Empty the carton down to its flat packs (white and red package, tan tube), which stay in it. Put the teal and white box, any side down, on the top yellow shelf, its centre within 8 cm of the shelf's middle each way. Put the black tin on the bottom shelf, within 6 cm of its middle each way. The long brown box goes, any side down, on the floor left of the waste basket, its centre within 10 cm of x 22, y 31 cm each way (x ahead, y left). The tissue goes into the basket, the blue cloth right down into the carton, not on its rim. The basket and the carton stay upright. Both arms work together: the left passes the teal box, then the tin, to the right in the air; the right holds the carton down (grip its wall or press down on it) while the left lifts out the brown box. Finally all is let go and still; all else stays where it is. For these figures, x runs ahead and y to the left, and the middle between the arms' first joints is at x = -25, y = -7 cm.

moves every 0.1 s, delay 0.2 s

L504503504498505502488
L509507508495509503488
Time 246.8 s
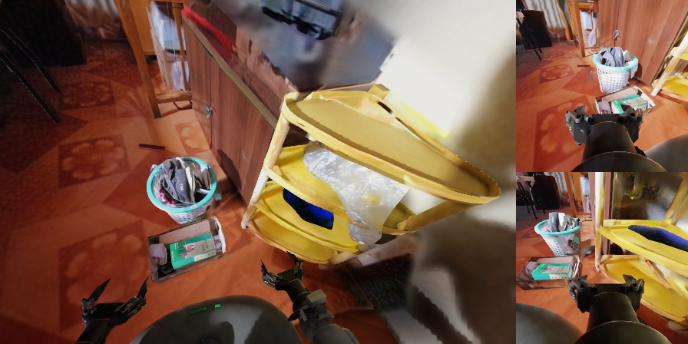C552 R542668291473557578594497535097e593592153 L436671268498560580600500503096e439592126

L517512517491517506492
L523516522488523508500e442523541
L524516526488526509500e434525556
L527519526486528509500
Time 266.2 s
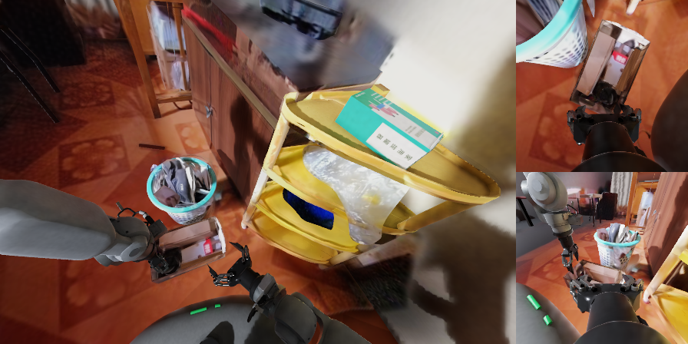C552 R494669290433547558565499576096e615604195 L442699287500600505573503432093e412539273

L501499506e496502498
L500499504
L500498504
L500498504
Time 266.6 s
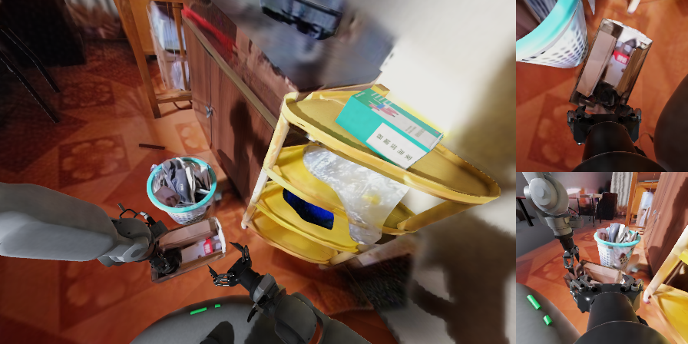C552 R494669290433547558565499576096e615604195 L442701287500600505573503432093e411542272

L500499503
L500499502
hold
hold
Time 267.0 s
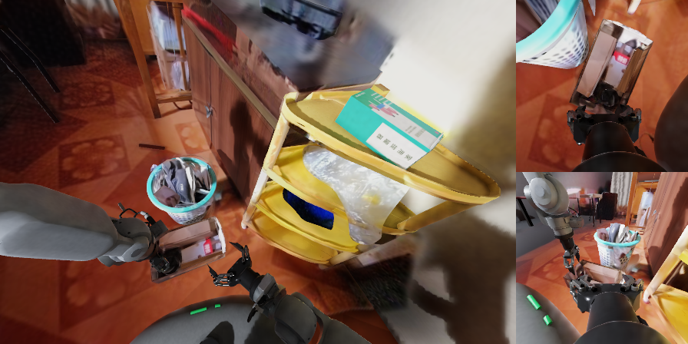C552 R494669290433547558565499576096e615604195 L442701288500600506573504432093e411542272

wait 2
L500503501500500500460
L500506501500500500460
L501509501499500500460
L502510500499500500460
L502519501500500500472e497522497
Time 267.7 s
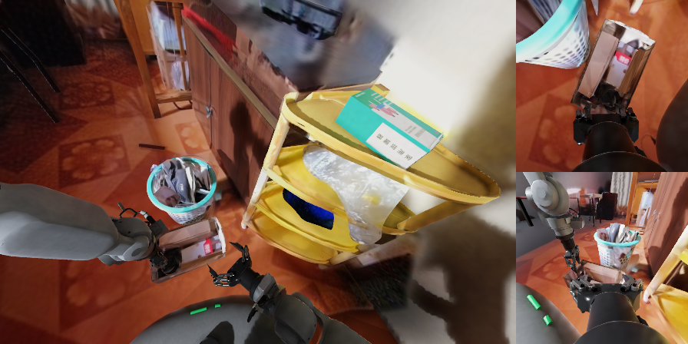C552 R494669290433547558565499576096e615604195 L441702289500600506573504432057e411543272

L501529501500501500485e497532495
L499533501
L500531503
L501523503
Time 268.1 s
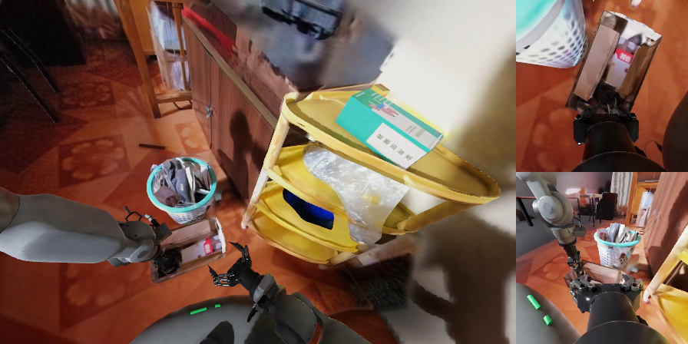C552 R494669290433547558565499576096e615604195 L442713289500600506573504432024e412553271

L501516502e498518494
L500512502e495515494
L500511500
L500506499
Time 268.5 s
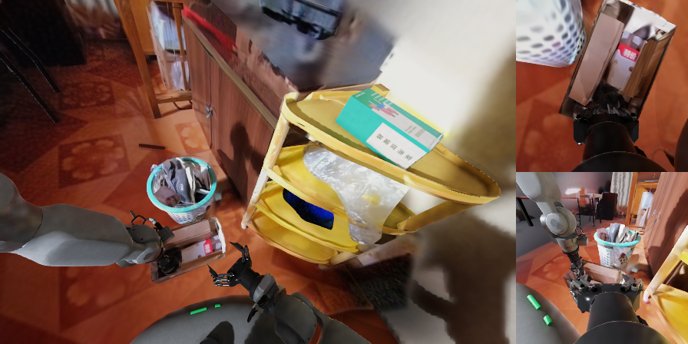C552 R494669290433547558565499576096e615604195 L442720290500600506573504432024e413560270

L502503499
L503501499
L502501499
L502501499
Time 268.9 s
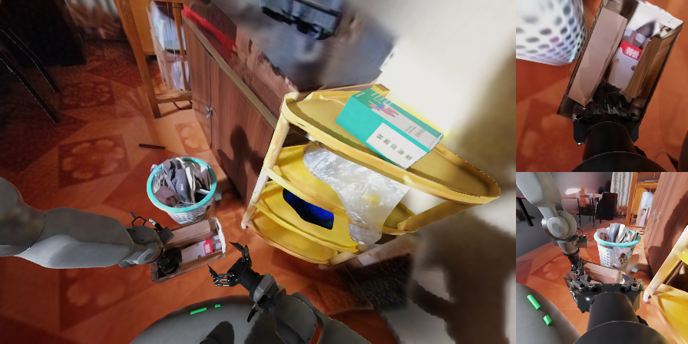C552 R494669290433547558565499576096e615604195 L441721290500600506573504432024e413563270

L502501499
L502500499
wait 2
R500500500500500500490 L500500500500500500477
R500500500500500500490 L499500500500500500477
R500500500500500500492 L499500500500500500487
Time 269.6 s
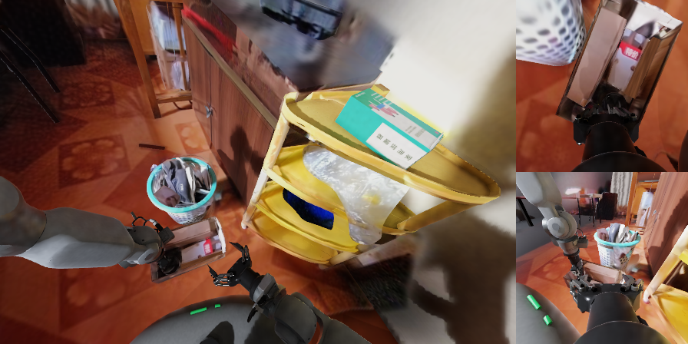C552 R494669290433547558565499576093e615604195 L442722290500600506573504432014e413563270

L499500501
L499489500
L499479499
L499460496e478469495
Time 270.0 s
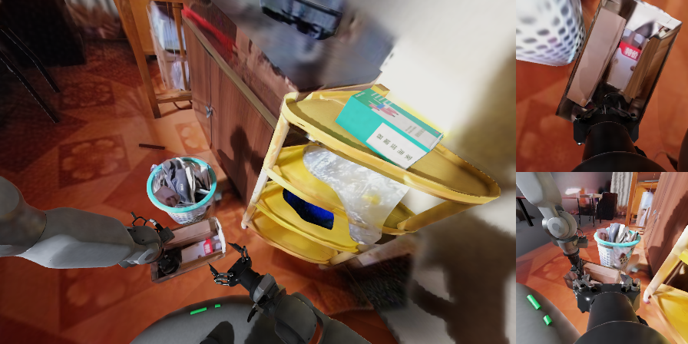C552 R494669290433547558565499576086e615604195 L442720290500600506573504431005e411560269

L501447493e474459492
L511439496
L520438496499500498496
L537451504498500497496
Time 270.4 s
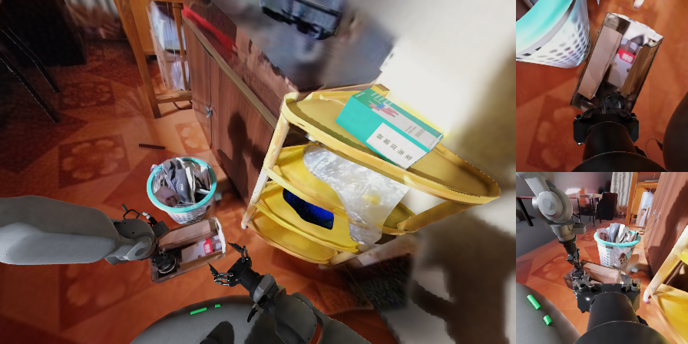C552 R494669290433547558565499576086e615604195 L441704290499600506573505432005e406549268

L550463513
L559471518499500498496e534485519
L559475519498500497496e537487519
L548480520
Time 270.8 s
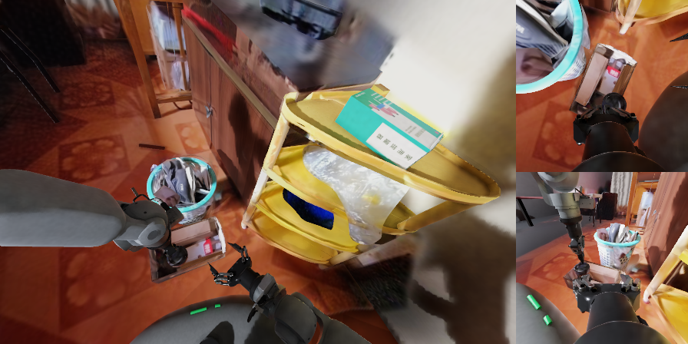C552 R494669290433547558565499576086e615604195 L457685292502600503574501433005e408537270

L540482519500499499496
R494505506 L527488514
R487510512 L518492511500500499496
R481515518 L507496506
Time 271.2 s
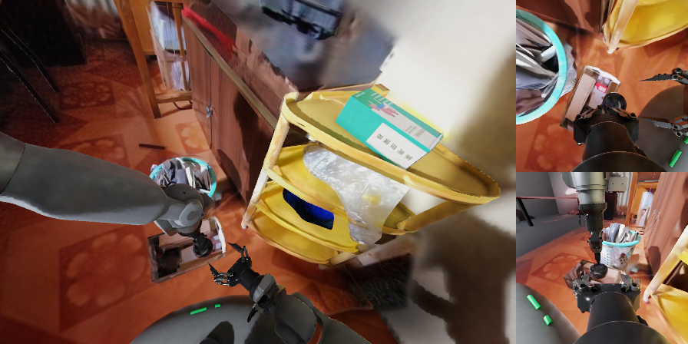C552 R493669291433547558565499576086e613605196 L478677299505600501574497433005e420533276

R477519519 L503498503e508493502
R481516516 Le508492502
R486513510 L498500501
R493508504 L498500501
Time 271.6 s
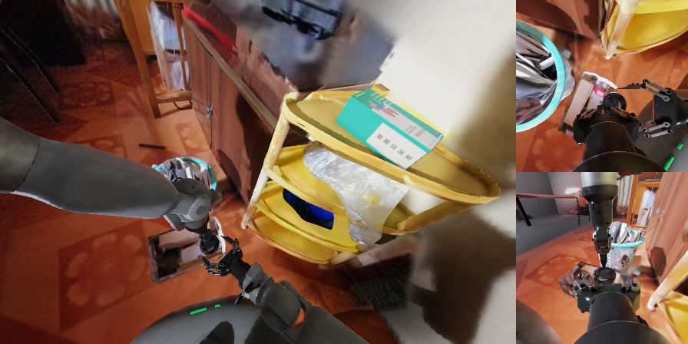C552 R486674297433547558565498576086e607611200 L480676300506600501574496433005e423532277

R498504501
R500503499
R501502500
hold
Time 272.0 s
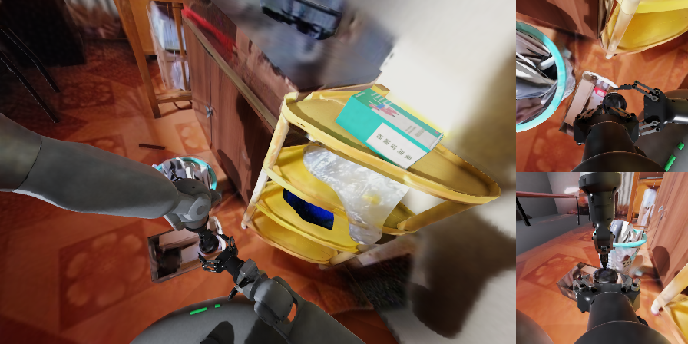C552 R484676299433547558565499576086e603614202 L480676301505600501574497433005e424532277

hold
hold
R500501500500500500466
R499501501500500500466
R499500500500500500476
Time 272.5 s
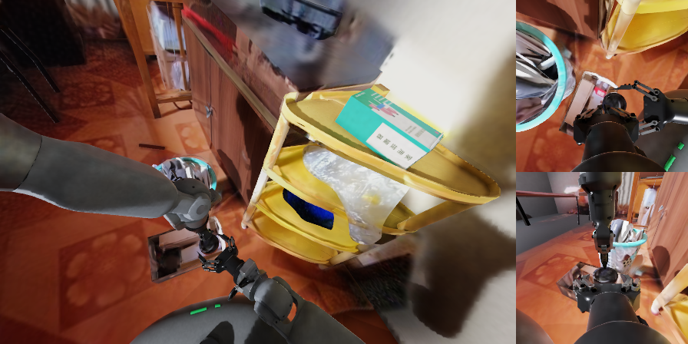C552 R484676299433547558565499576076e603614202 L480676301505600501574497433005e424532277

R499500500500500500484
R499500500500500500484
R499500500500500500484
L500499499500500500540
L500499499500500500540
L499490499500500500540
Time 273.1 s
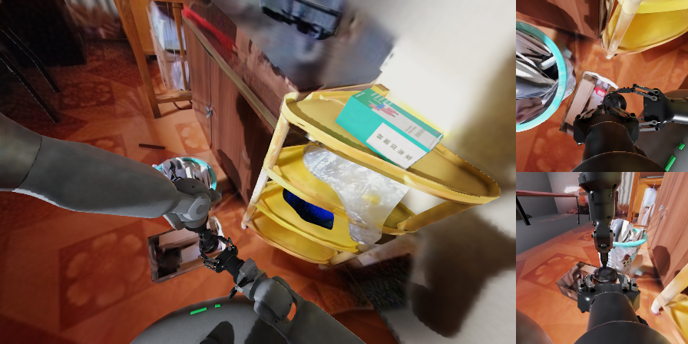C552 R484676299433547558565499576068e603614202 L480676301505600501574497433009e424531277

L498481499501501500532
R509503495500501500490 L486494503509509498520
R518506490 L474513503515516495510
R540511493500506500490 L465528494515518495500
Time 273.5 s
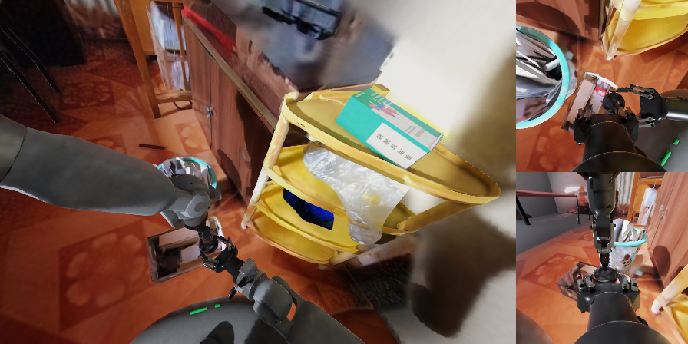C552 R484677299433547558565499576068e604613201 L478671304507599509570501428062e420529275

R556510502501512500490 L467531495515518495500
R566513506501515500490 L471534497513516496500
R568512509501515500490 L471535501512514497500
R571514510500515499490 L477533506510510498500e485531492
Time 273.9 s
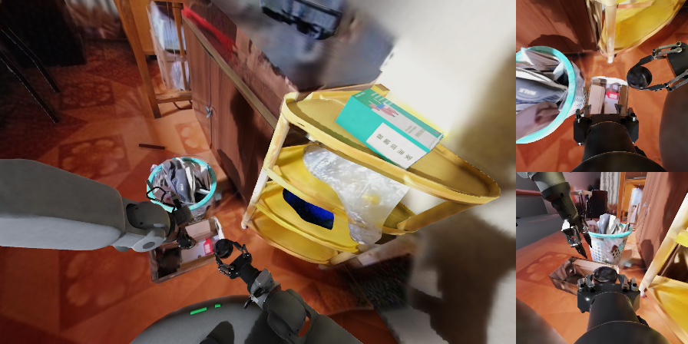C552 R500680298440546565573499568068e609608195 L467682305518595526551514415064e410533272

R571513510501516500490 L478532509507506499500e488531493
R570513514501516500490e499491480 L487530512505503499500
R568515516501516500490e495497483 L488530513503502500500
R565513527502517500490 L493524511
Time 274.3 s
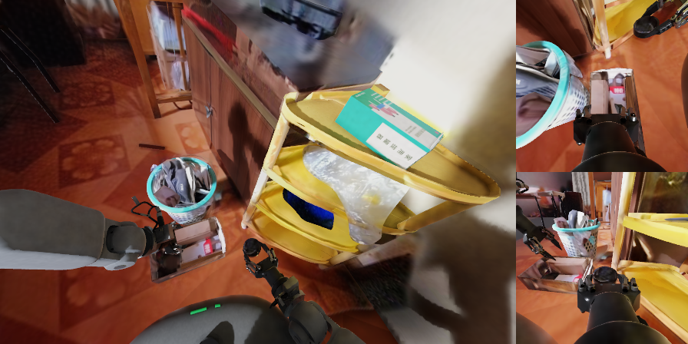C552 R528686302456545577587499550068e613602187 L460695308526590535540523411064e406544269

R562516531502517500490 L494518510
R557514539502517500490 L498509506
R554516542502516500490 L499503502e497505497
R544515539502514500490 Le496502497
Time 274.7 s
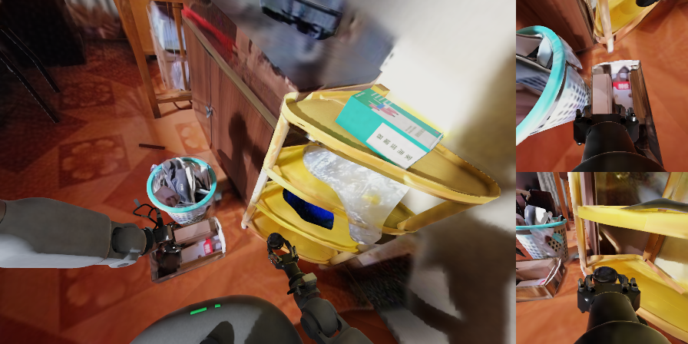C552 R556693315478543587597498525068e608605185 L457704312527589536538525411064e408552269

R538516532501512500490
R525519520501507501490
R518521513501504500490
R511523505
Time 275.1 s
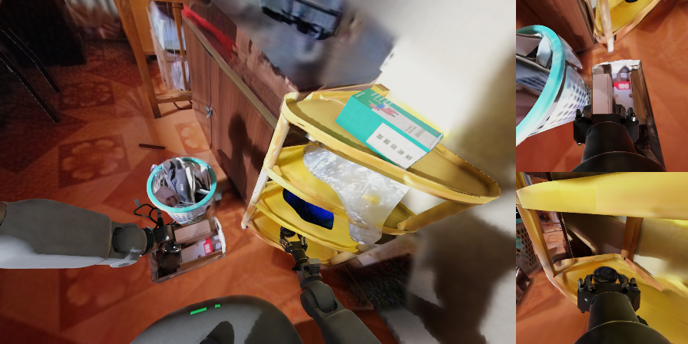C552 R570698328491541591599498511068e603611191 L457704312527589536538525411064e407553269

R504519503
R501511500
R501504500
hold
